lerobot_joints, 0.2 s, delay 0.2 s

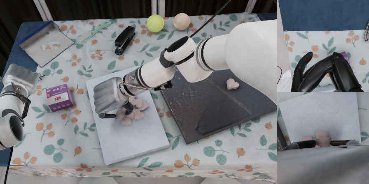R joints 109 -98 -13 -56 -123 33 48, 339 131 68, -17 -22 -96, -12 97 -21, 30, tips -12 96 120, -24 123 139, -27 82 85, -45 82 84, -55 84 62. L joints -74 -69 29 -117 3 74 50, 371 417 105, -13 11 -99, 99 -2 -13, 48, tips 31 88 123, 48 129 135, 39 81 78, 58 80 75, 65 81 53. Camera 21 16 740, 50 8 -86, 4 -100 -7
{"right_j1.pos": 109.2, "right_j2.pos": -97.7, "right_j3.pos": -12.7, "right_j4.pos": -55.9, "right_j5.pos": -123.4, "right_j6.pos": 33.1, "right_j7.pos": 47.9, "right_grip.pos": 31, "right_thumb_x.pos": -12.4, "right_thumb_y.pos": 96.2, "right_thumb_z.pos": 120.2, "right_index_x.pos": -24.4, "right_index_y.pos": 122.9, "right_index_z.pos": 139.2, "right_middle_x.pos": -26.6, "right_middle_y.pos": 81.6, "right_middle_z.pos": 85.1, "right_ring_x.pos": -45.2, "right_ring_y.pos": 82.2, "right_ring_z.pos": 84.1, "right_little_x.pos": -55.0, "right_little_y.pos": 83.6, "right_little_z.pos": 61.5, "left_j1.pos": -74.1, "left_j2.pos": -69.0, "left_j3.pos": 29.3, "left_j4.pos": -116.7, "left_j5.pos": 2.9, "left_j6.pos": 74.4, "left_j7.pos": 49.9, "left_grip.pos": 51, "left_thumb_x.pos": 30.7, "left_thumb_y.pos": 88.2, "left_thumb_z.pos": 122.7, "left_index_x.pos": 48.2, "left_index_y.pos": 128.7, "left_index_z.pos": 134.5, "left_middle_x.pos": 38.9, "left_middle_y.pos": 81.2, "left_middle_z.pos": 77.9, "left_ring_x.pos": 58.3, "left_ring_y.pos": 79.9, "left_ring_z.pos": 75.3, "left_little_x.pos": 64.7, "left_little_y.pos": 80.9, "left_little_z.pos": 52.5}

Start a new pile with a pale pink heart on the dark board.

{"right_j1.pos": 103.1, "right_j2.pos": -94.5, "right_j3.pos": -17.4, "right_j4.pos": -51.8, "right_j5.pos": -126.7, "right_j6.pos": 41.7, "right_j7.pos": 48.2, "right_grip.pos": 15, "right_thumb_x.pos": -12.5, "right_thumb_y.pos": 96.0, "right_thumb_z.pos": 120.6, "right_index_x.pos": -24.4, "right_index_y.pos": 123.3, "right_index_z.pos": 139.3, "right_middle_x.pos": -26.6, "right_middle_y.pos": 81.6, "right_middle_z.pos": 85.0, "right_ring_x.pos": -45.2, "right_ring_y.pos": 82.2, "right_ring_z.pos": 84.1, "right_little_x.pos": -55.0, "right_little_y.pos": 83.6, "right_little_z.pos": 61.6, "left_j1.pos": -74.1, "left_j2.pos": -69.0, "left_j3.pos": 29.3, "left_j4.pos": -116.7, "left_j5.pos": 2.9, "left_j6.pos": 74.4, "left_j7.pos": 49.9, "left_grip.pos": 58, "left_thumb_x.pos": 30.5, "left_thumb_y.pos": 88.7, "left_thumb_z.pos": 122.2, "left_index_x.pos": 48.2, "left_index_y.pos": 128.1, "left_index_z.pos": 134.4, "left_middle_x.pos": 38.9, "left_middle_y.pos": 81.2, "left_middle_z.pos": 77.9, "left_ring_x.pos": 58.3, "left_ring_y.pos": 79.9, "left_ring_z.pos": 75.3, "left_little_x.pos": 64.7, "left_little_y.pos": 80.9, "left_little_z.pos": 52.5}
